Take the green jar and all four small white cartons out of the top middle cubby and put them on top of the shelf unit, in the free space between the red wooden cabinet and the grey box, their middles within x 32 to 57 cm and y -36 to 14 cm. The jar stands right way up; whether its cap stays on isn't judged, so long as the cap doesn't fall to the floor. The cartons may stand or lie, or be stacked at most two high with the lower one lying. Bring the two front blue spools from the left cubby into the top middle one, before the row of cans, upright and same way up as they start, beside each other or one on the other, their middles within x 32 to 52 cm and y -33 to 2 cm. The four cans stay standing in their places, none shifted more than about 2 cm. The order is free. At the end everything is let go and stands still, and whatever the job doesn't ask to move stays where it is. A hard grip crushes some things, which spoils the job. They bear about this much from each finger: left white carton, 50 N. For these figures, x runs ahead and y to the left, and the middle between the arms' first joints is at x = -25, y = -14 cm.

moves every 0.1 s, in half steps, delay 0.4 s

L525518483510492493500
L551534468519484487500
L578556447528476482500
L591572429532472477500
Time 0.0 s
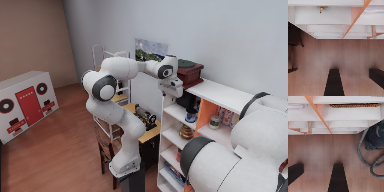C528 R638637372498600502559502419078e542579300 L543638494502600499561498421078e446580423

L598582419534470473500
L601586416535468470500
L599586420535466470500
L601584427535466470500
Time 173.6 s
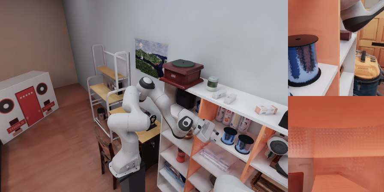C528 R713690445559548565539413529038e651635312 L624693455576537447444500417077e499635523

R491490491505504498500
R493494490
R496498494
hold
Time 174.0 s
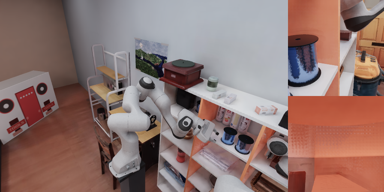C528 R712690444560547565539412528038e651635310 L624693455576537447444500417077e499635523

hold
R502502505
R502502505
R502502505
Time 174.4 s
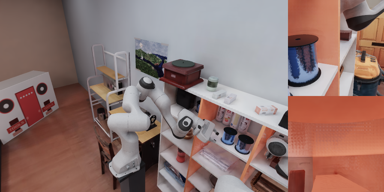C528 R711688442561545565538411526038e650634308 L624693455576537447444500417077e499635523

R502502505
R502502505
R502502505
R503502503
R503500503
R503500503
R504498502
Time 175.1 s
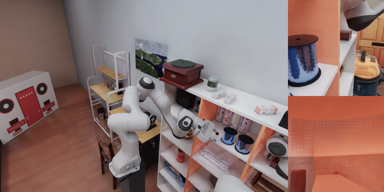C528 R710689442561545565539411525038e650635307 L624693455576537447444500417077e499635523

R504500502
R504500502
R504500502
hold
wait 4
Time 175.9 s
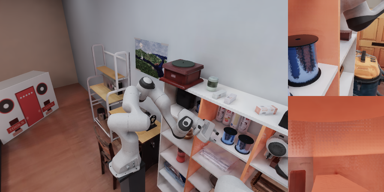C528 R711688443561545565539411525038e650635308 L624693455576537447444500417077e499635523

hold
R497494497502500496500
R494484493503500493500
R487478485506500492500
R480472476508502493500
R464474458508502497500
R450480445506502501500e480504421
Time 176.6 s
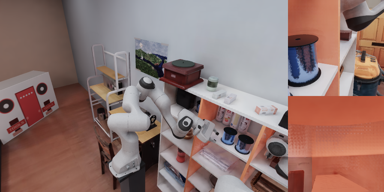C528 R711688443562544565537411526038e650635308 L624693455576537447444500417077e499635523

R439484435e476500412
R434488431
R427490428500502504500
R422492424499500506500
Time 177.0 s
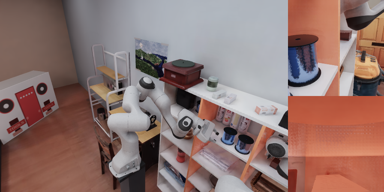C528 R710685442563540566532409524038e650635305 L624693455576537447444500417077e499635523

R418492419499500508500e457486406
R414494413496498509500e449482403
R412498408494498508500
R408500406491498509500
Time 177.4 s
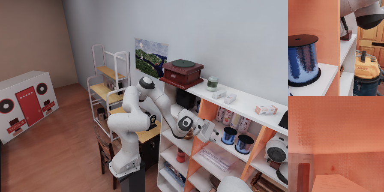C528 R703684434563540567533409523038e647635295 L624693455576537447444500417077e499635523

R406502407491496511500
R406504407490496513500
R396502403489492515500e417460410
R388502397489490515500e407452410
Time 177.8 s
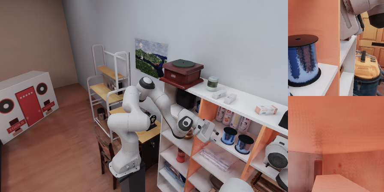C528 R694682424561541568535409523038e642634284 L624693455576537447444500417077e499635523

R380500391489488515500
R374498389491488516500
R372496390492488518500
R370496394491490520500
